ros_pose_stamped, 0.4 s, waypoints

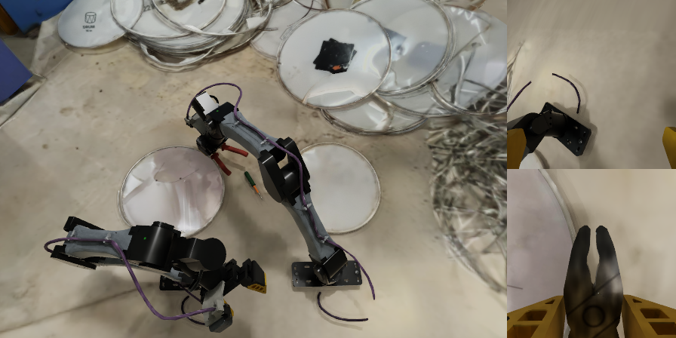R 421 159 66, 21 27 -94, 77 -63 -1, 34. L -83 45 231, -47 -68 -56, -41 73 -55, 92. Camera -139 38 966, 46 -2 -89, -3 -100 1
right_pose: {position: {x: 0.4210, y: 0.1587, z: 0.0665}, orientation: {x: -0.890, y: -0.420, z: -0.157, w: 0.080}}
right_gripper: {position: 0.0338}
left_pose: {position: {x: -0.0828, y: 0.0447, z: 0.2315}, orientation: {x: 0.109, y: -0.877, z: 0.350, w: 0.310}}
left_gripper: {position: 0.0925}

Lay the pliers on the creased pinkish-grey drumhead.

right_pose: {position: {x: 0.3905, y: 0.2168, z: 0.0769}, orientation: {x: -0.876, y: -0.443, z: -0.173, w: 0.086}}
right_gripper: {position: 0.0000}
left_pose: {position: {x: -0.0811, y: 0.0457, z: 0.2276}, orientation: {x: 0.109, y: -0.880, z: 0.349, w: 0.305}}
left_gripper: {position: 0.0926}
